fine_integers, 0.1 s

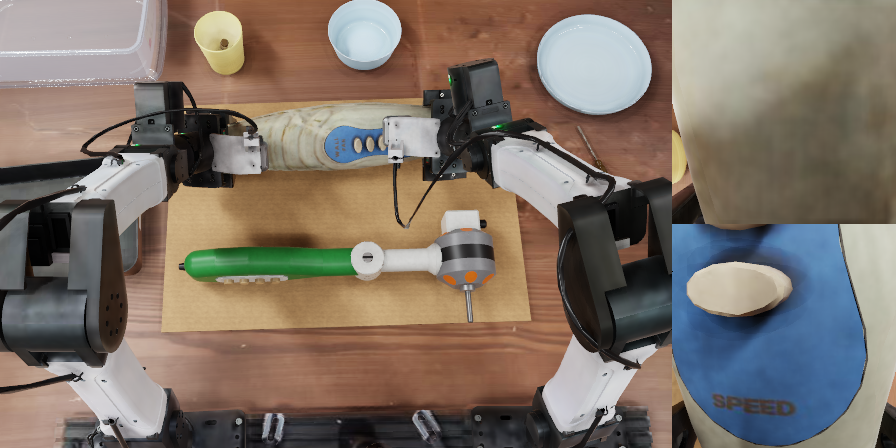R 435 -120 57, 49 26 -83, 86 0 51, 80. L 428 183 47, 49 -35 -79, -85 -1 -53, 65. Camera 14 20 917, 31 0 -95, -2 -100 -1
43504,-11963,5711,19254,20809,8183,7975,42781,18303,4666,-19155,21135,-9416,6531

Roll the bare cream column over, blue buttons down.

42715,-11630,5981,17473,19638,9238,3956,42191,18988,4857,-17747,20021,-10803,2435
